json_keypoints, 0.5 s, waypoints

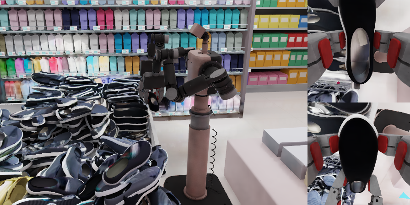R 372 -66 381, 8 14 -99, -98 -16 -10, 67. L 354 38 390, 3 -52 -85, -100 -8 1, 67. Camera 525 1774 1015, -10 -93 -34, -99 10 0
{"right": {"points": [362.6, -82.3, 499.2, 414.8, -58.7, 385.2, 329.4, -72.9, 376.3]}, "left": {"points": [350.8, 100.5, 492.0, 311.3, 34.1, 390.4, 397.7, 41.3, 389.1]}}

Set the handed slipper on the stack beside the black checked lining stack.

{"right": {"points": [373.0, -139.5, 506.5, 402.0, -119.3, 390.3, 364.6, -124.0, 386.3]}, "left": {"points": [341.4, 162.2, 487.3, 289.2, 93.6, 385.6, 404.4, 106.0, 384.2]}}
